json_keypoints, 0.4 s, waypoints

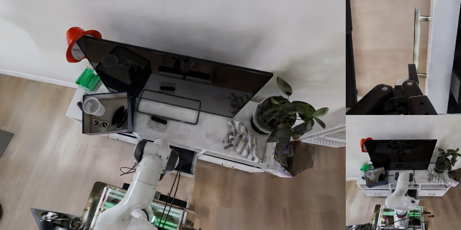R 273 -23 -245, -14 -1 -99, 99 4 -14, 34. Camera 253 -111 1329, 30 8 -95, 27 -96 0
{"arm": {"points": [288.9, -21.6, -126.1, 245.8, -23.7, -241.3, 299.3, -21.7, -248.7]}}

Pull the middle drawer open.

{"arm": {"points": [252.9, -21.5, -118.4, 198.4, -23.4, -228.6, 250.1, -21.9, -241.3]}}
